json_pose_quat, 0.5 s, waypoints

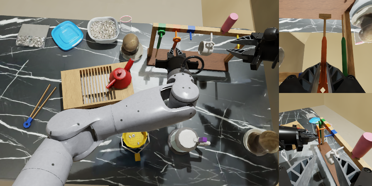R 509 -301 292, 40 71 -57, 87 -50 0, 32. L 550 -140 196, 90 -3 -43, 2 100 -3, 10. Camera 164 3 854, 30 -3 -95, 3 -100 4
{"right": {"position": [0.509, -0.301, 0.292], "rotation": [0.233, -0.768, -0.444, -0.398], "gripper": 0.032}, "left": {"position": [0.550, -0.140, 0.196], "rotation": [0.532, 0.003, 0.846, -0.018], "gripper": 0.010}}

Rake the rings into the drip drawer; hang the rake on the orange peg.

{"right": {"rotation": [0.233, -0.769, -0.444, -0.397]}, "left": {"position": [0.554, -0.140, 0.189], "rotation": [0.532, 0.003, 0.847, -0.017], "gripper": 0.000}}
